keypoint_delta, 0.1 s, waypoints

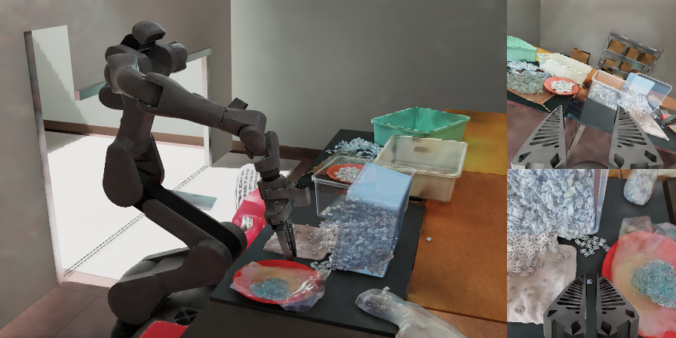R 109 797 1463, 25 96 -9, -33 -1 -95, 21. L 65 648 2080, 87 35 -35, -23 -33 -91, 119. Camera 827, 0 34 94, 100 0 0

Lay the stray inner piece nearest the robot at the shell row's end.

R496495505502500496503500505
